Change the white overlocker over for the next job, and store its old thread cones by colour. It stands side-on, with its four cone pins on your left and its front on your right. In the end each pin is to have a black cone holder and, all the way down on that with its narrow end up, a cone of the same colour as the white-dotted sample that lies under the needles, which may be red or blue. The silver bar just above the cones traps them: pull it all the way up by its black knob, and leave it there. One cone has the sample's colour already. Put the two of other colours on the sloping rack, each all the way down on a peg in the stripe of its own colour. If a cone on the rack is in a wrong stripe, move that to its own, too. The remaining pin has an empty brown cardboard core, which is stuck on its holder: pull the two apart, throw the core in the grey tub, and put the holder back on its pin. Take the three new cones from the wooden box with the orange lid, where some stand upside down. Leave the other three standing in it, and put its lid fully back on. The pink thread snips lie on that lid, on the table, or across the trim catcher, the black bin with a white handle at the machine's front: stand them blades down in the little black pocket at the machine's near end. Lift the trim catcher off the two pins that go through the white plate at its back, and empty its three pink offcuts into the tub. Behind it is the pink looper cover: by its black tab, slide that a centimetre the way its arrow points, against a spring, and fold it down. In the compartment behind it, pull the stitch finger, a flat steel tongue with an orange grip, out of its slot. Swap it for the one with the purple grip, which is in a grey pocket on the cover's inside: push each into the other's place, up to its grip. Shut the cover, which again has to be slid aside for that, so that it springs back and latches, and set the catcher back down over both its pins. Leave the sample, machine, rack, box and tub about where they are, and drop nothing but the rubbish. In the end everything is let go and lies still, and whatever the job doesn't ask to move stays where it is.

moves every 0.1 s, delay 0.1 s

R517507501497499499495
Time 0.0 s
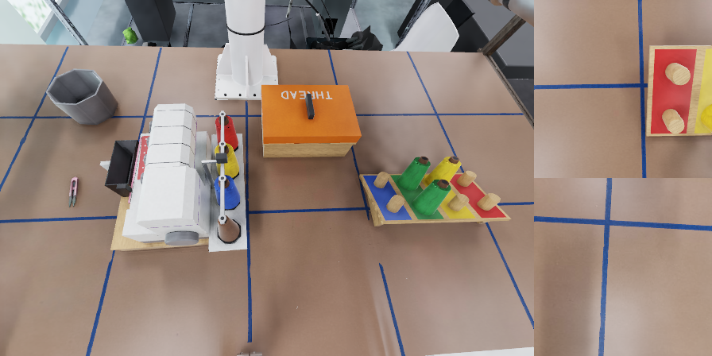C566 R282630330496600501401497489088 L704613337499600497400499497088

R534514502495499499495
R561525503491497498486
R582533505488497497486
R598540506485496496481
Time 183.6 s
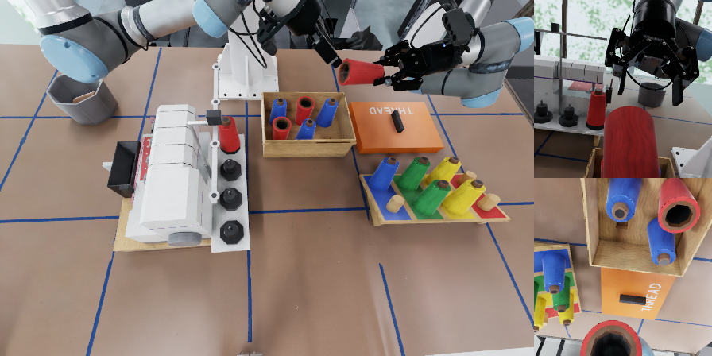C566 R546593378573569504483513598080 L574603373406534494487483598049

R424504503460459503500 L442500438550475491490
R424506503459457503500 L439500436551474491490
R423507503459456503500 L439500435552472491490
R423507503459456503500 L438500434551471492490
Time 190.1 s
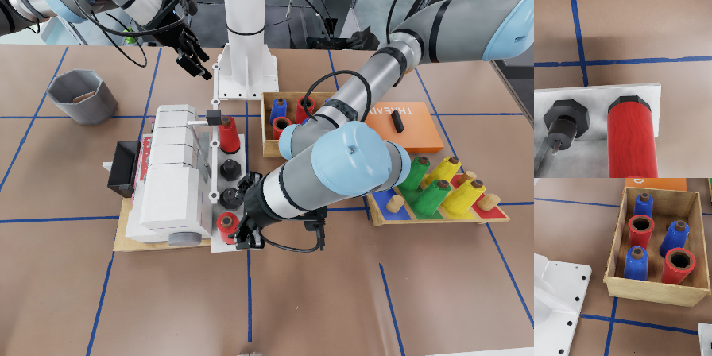C566 R469613384550586512522501402070 L489619280450586498501499400070

R615531515501481498500 L573466548475534507500
R615530515501481498500 L576474557470540509500
R615530515501481498500 L578479562467543509500
R614530515501481498500 L578482565465544509500
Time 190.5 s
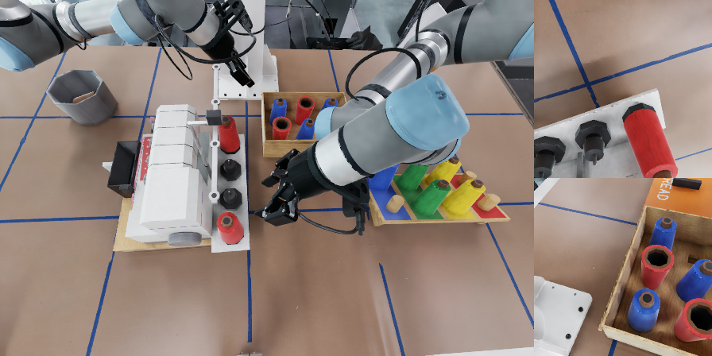C566 R497621388549585521537501407070 L505610290444583496477480405070

R614530515500481498500 L579483566463545509500
R610529515500481498500 L579484566462544509500
R606527514500482498500 L579484567460544508500
R589522512500485498500 L579484567459542508500
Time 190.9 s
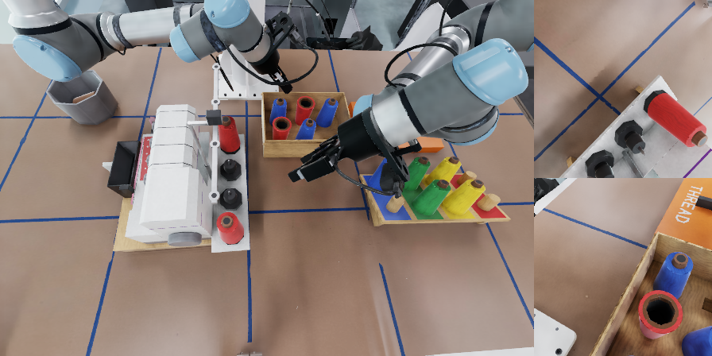C566 R524629391546584529552501414070 L523606305436576494448451430070

R573518510501488498500 L579484567458541508500
R549511507501492499500 L578484567457540508500
R530507504501495499500 L578484567457540508500
R517503502 L578484567456539508500
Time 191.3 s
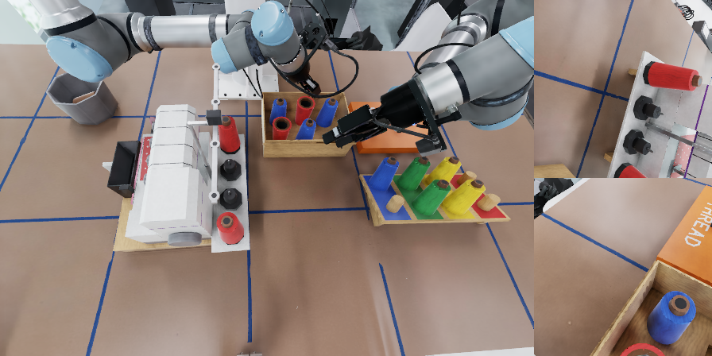C566 R542634393544583534560501420070 L542602321428569493435430472070

R509501501 L578484567455538508500
R505500501 L579485567454537508500
R503499500 L579485568453536508500
L579485568452534508500
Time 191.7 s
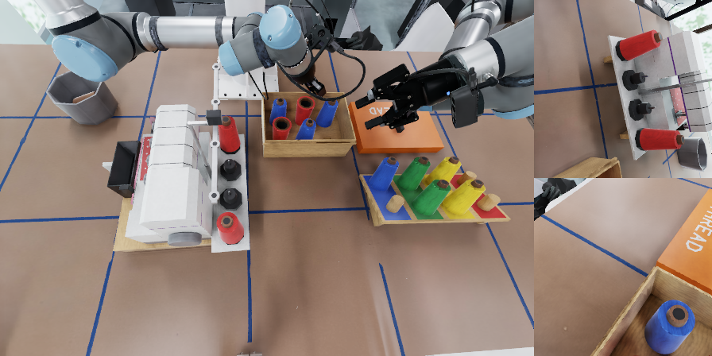C566 R545634394544583535562501421070 L560599337421561493439424521070

L579485568451533508500
L578485568450532508500
L578485568450531508500
L578485568449530508500
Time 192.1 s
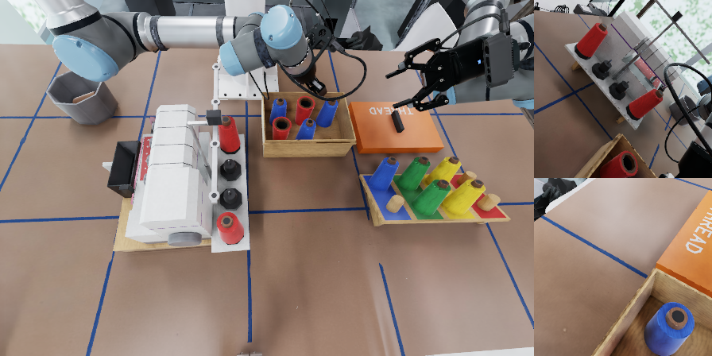C566 R545634394544583535562501422070 L579595353415553493456438565070

L578485568449529508500
L574487563452527507500
L569488559455524507500
L557490549462520506500
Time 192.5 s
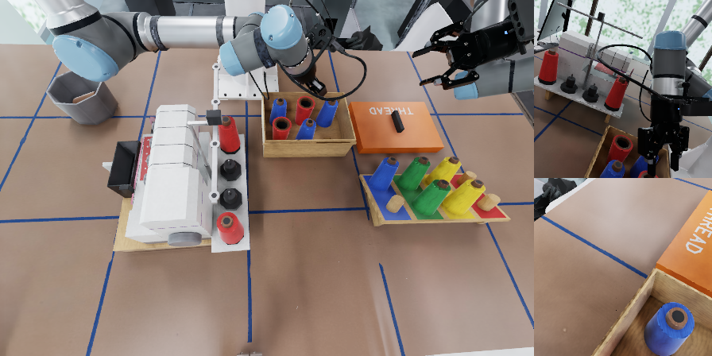C566 R545634394544583535562501422070 L597591369410544494480470593070

L546492540469516505500
L531495527479510503500
L520498517488506502500
L511499509494503501500
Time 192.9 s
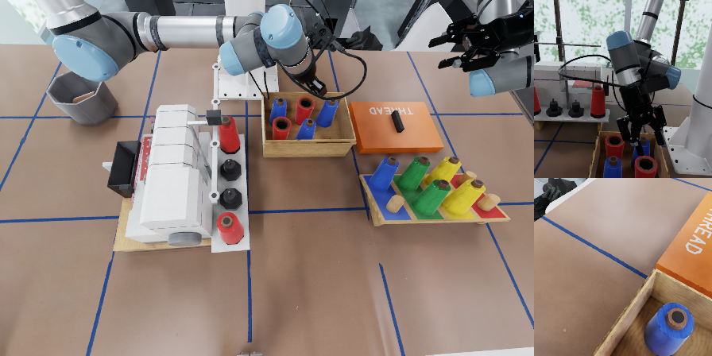C566 R545634394544583535562501422070 L608589379408538496494496600070

L506500505497501500500
L504500502
L503500501
L502500501
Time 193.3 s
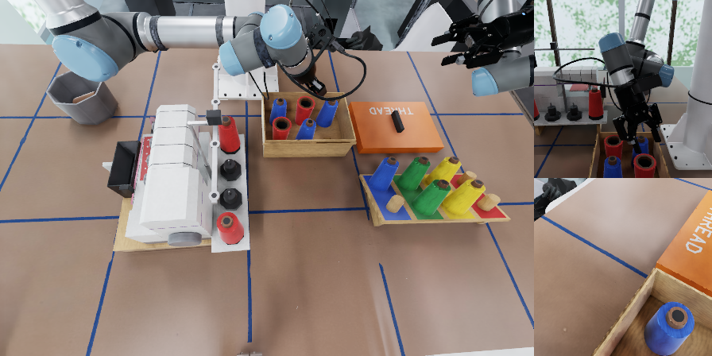C566 R545634394544583535562501422070 L610589380407537497496500600070

hold
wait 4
R500516500
R499532499
R499543499
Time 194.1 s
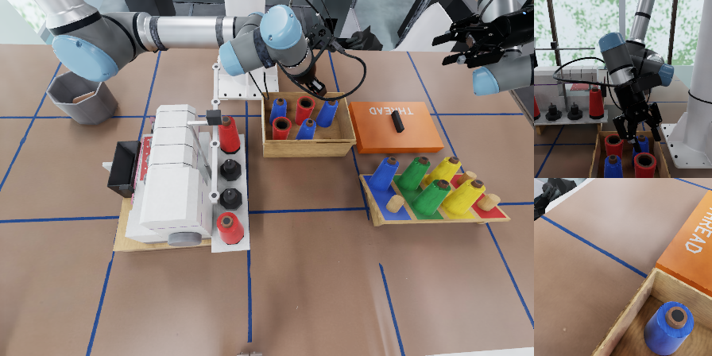C566 R545635394544583535562500421070 L610589380407538496496500600070

R499549500
R499547502
R500543502
R500532502
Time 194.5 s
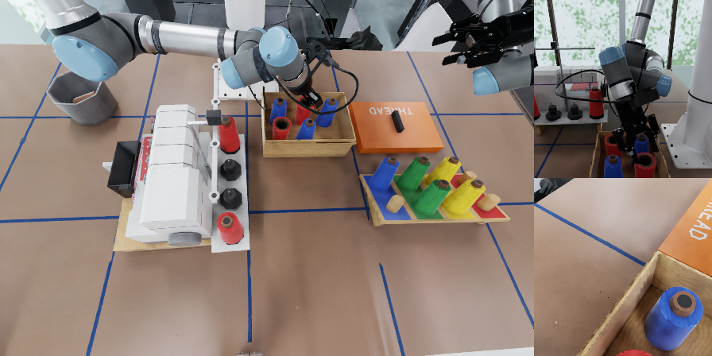C566 R545645393544583535562500421070 L610589380407538496496500600070

R500521502
R500513502499500500460
R500507502499500500460
R500504503500500500460
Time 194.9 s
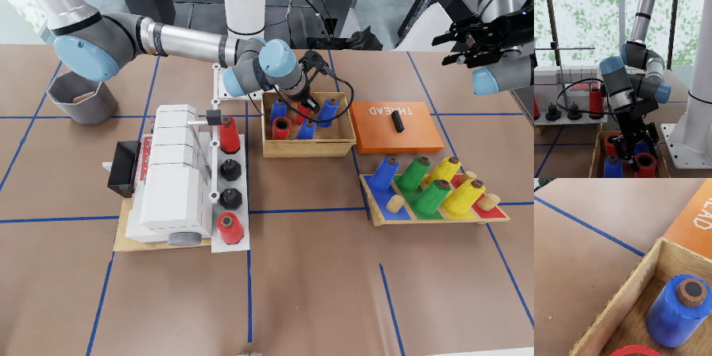C566 R545651393544583535562500421070 L610589380407538496496500600070

R500503503
R499502503500499500460
R499502502500499500460
R499502502500499501460
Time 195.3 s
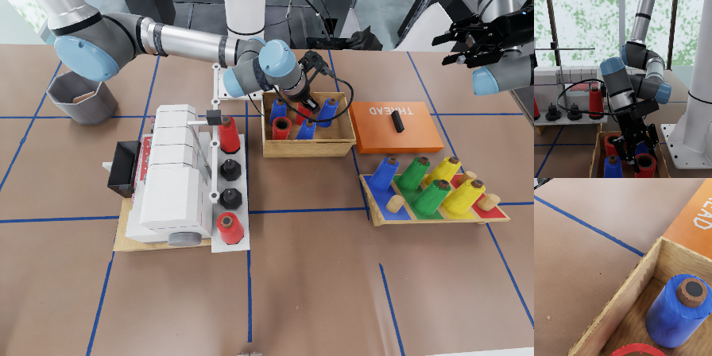C566 R545651393544583534562500421065 L610589380407538496496500600070

R499502502
R499502502
R499502502
R499502502
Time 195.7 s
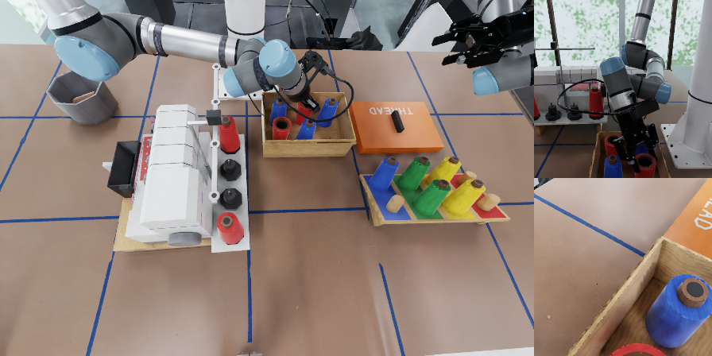C566 R545651393544583534562499422065 L610589380407538496496500600070

R499502502
R499502502
R499502502
R499502502
R499502502
R499502502
R499486502
R499470502
R499451502
R500435501
R500427500
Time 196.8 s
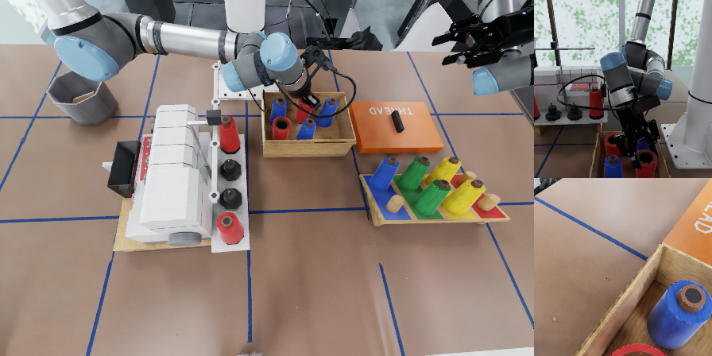C566 R545646393543583535562500422065 L610589380407538496496500600070

R501422500
R501429500
R501438500
R502450499497496497490
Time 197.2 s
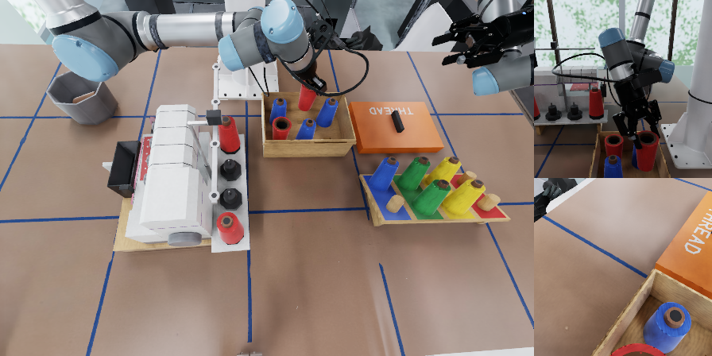C566 R545630393543583535562500422065 L610589380407538496496500600070

R503459498494493495490
R506469496488485490490
R509476494483478486490
R512481492477470483490
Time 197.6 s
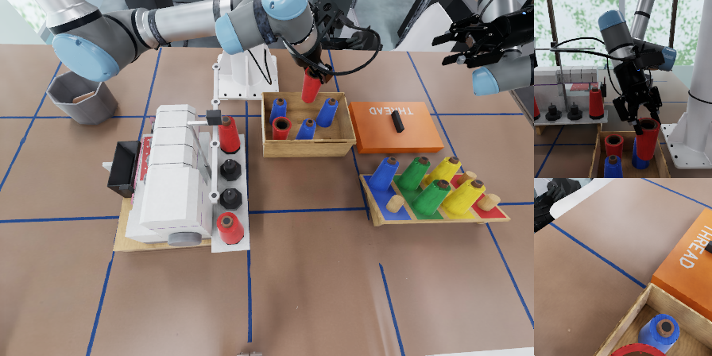C566 R545620393544583533567495426065 L610589380407538496496500600070

R514483490472465480490
R515483489469462479490
R516483490467460478490
R516484491466459479490
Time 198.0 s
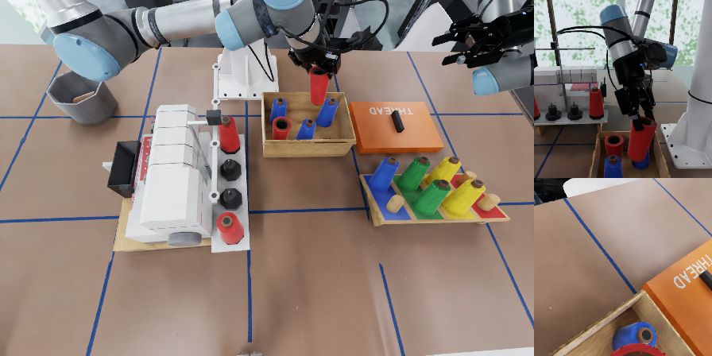C566 R548617390548583528581470450065 L610589380407538496496500600070

R516484491465458479490
R516484491464458480490
R516484491463458480490
R517483490461458481490
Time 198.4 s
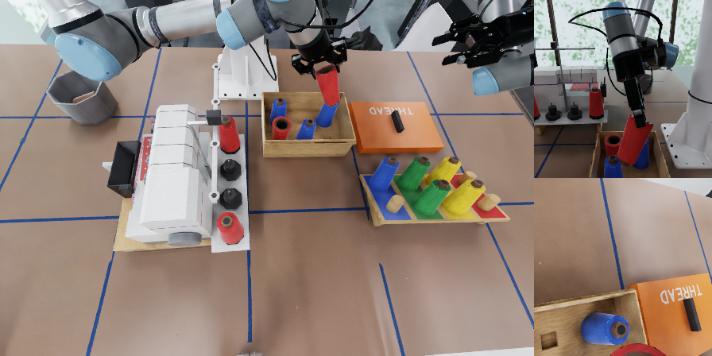C566 R551614388554581522584447491065 L610589380407538496496500600070

R517483490459457481490
R518482489456456481490
R519482489454454481490
R519482489452453482490
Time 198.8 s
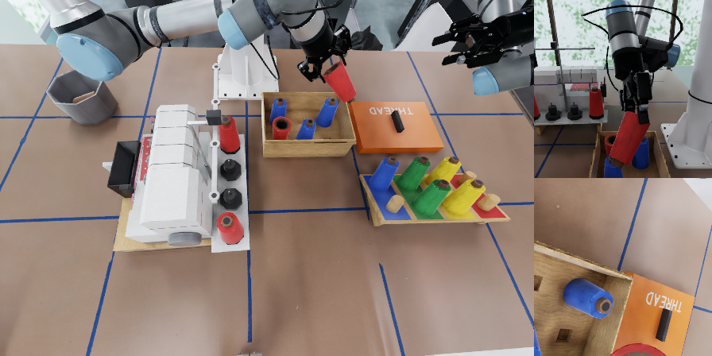C566 R555610385560579515569440539065 L610589380407538496496500600070

R520482489450453482490
R519483488449454484490 L490504499
R519483489449455484490 L479508499
R517484490454460486490 L467513499
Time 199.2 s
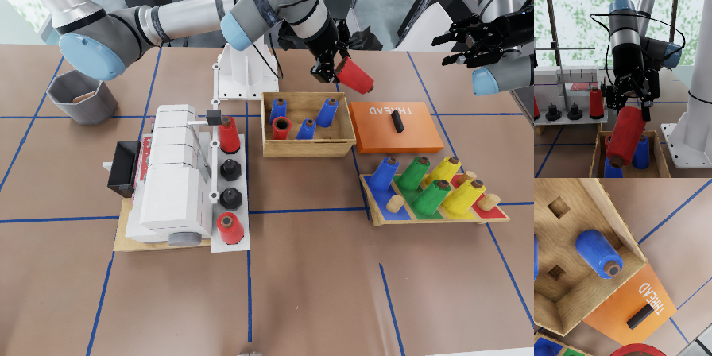C566 R559607382567574509537457583065 L610589380407538496496500600070

R515486491458465488490 L459517499
R512488493467472491490 L461516499
R510490495474479493490 L465515499
R507493497483486495490 L476510499
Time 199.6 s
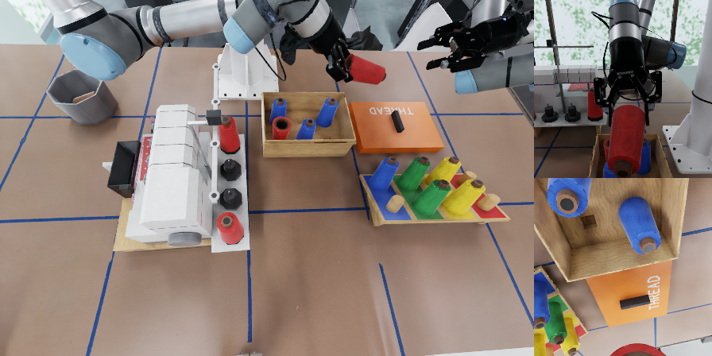C566 R563604379572569504506488599065 L601592380407538496496500600070

R505495499489491497490 L484507500
R504496500494495498490 L491504500
R503497501497498499490 L496502500
R502497501 L498501500
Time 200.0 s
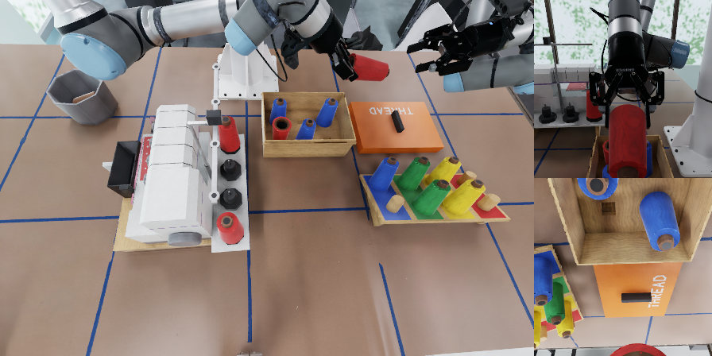C566 R564603378574567503496499600065 L597594380407538496496500600070

R502498502
R501498501
R501498501
hold
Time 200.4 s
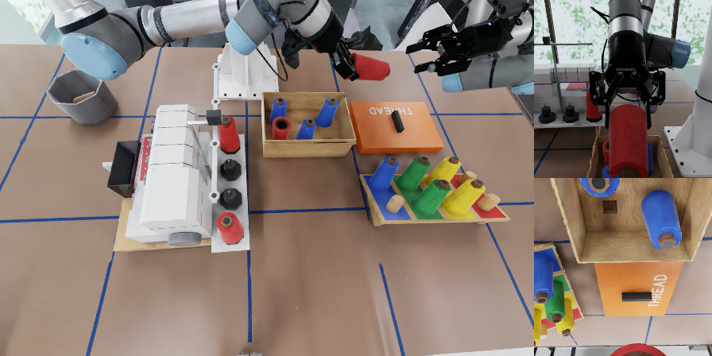C566 R564602378574567503496500600065 L596595380407538496496500600070

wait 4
L487509499500501501500
L473518498500502501500
L462524498
L455526497
L455524498
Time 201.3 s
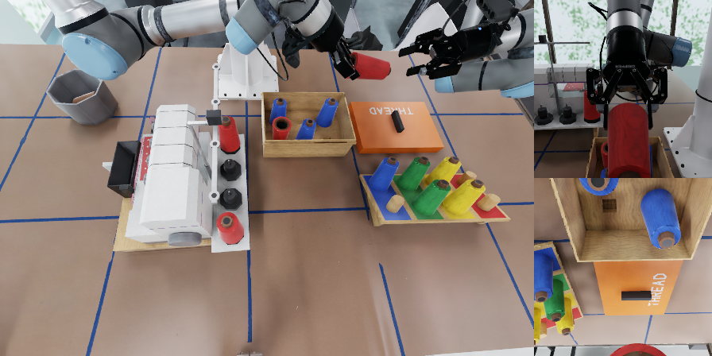C566 R564602379574567503496500600065 L591598379407537497497500600070

L457520498
L468514499
L478509499
L487505500500501501460
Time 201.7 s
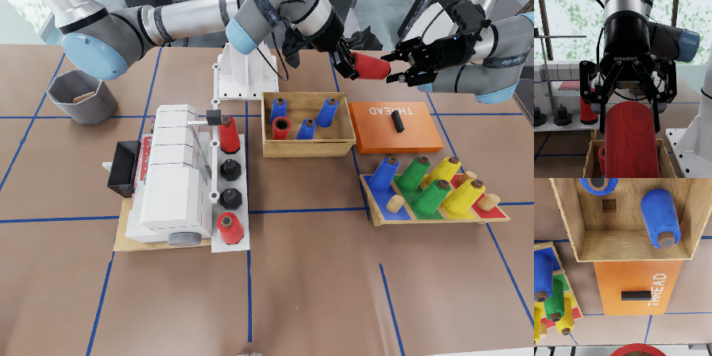C566 R564602379574567503496500600065 L582603379407537498498500600070

L493502500500500501460
L496501500500500501460
hold
L499501499500500500460
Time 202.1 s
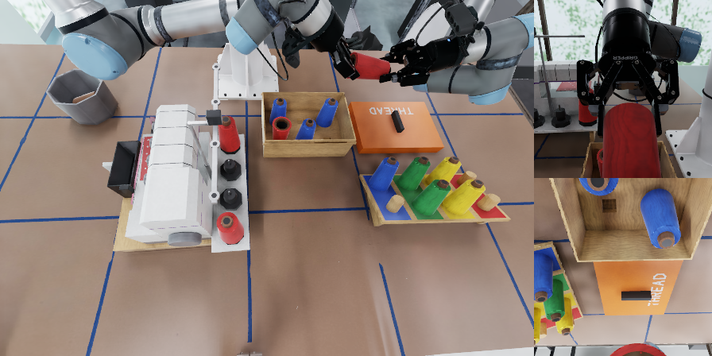C566 R564602379574567503496500600065 L579604379407536498498500600054

L500500499500500500460
L500500499500500500460
L500500500500500500460
R500500500500500500516
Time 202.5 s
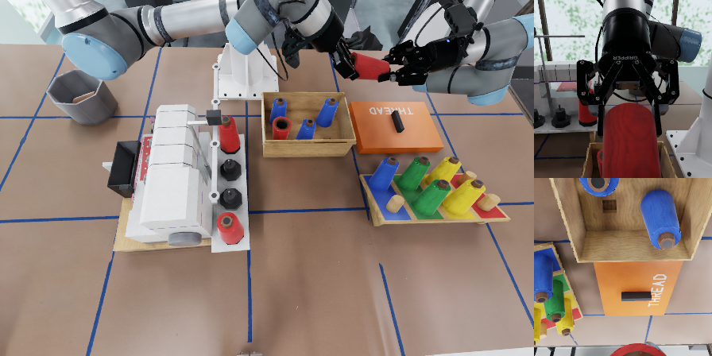C566 R564602379574567503496500600065 L579604379407536498498500600050

R500500500500500500516
R500500500500500500516
R500500500500500500516
R487487500500500500514
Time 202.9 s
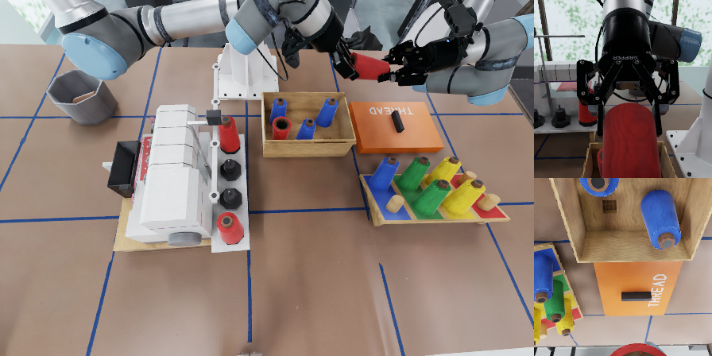C566 R564602379574567503496500600073 L579604379407536498498500600050

R474475499
R454467499505504501500 L493499494506497498490
R439462498509509501500 L486499488512494497490
R430472499519518503500 L472499477523488495490
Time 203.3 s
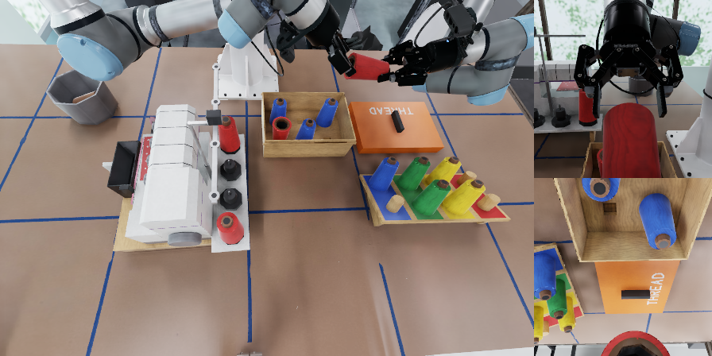C566 R559597379574567503497499600080 L579604379407537498497499600050

R425483500527527504500 L461499468532483494490
R424494501534533506500 L451499460540479493490
R423501501538538507500 L444500455546475492490
R423505501540541507500 L440500452549473492490
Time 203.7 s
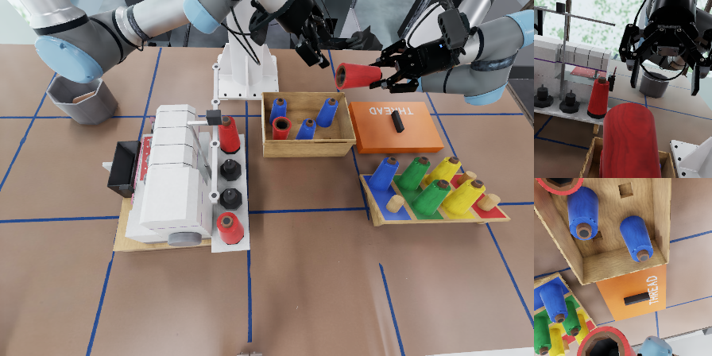C566 R542592378573569502516480597080 L570604372409542496484475596050

R423507501541543507500 L438500451550471491490
R424508502541544507500 L437499450550470491490
R424509502541544507500 L436499450550469491490
R424509502540545507500 L436499450549467492490
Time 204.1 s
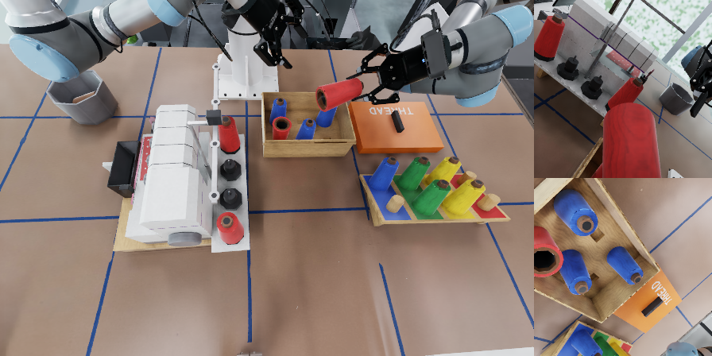C566 R523594379569572501549452573080 L556604360414551494461442572049

R424509502540546506500 L436499450549466492490
R423509502539546506500 L437499450548465492490
R423509502539547507500 L436499450547464492490
R419509502540550507500 L437500449546463491490
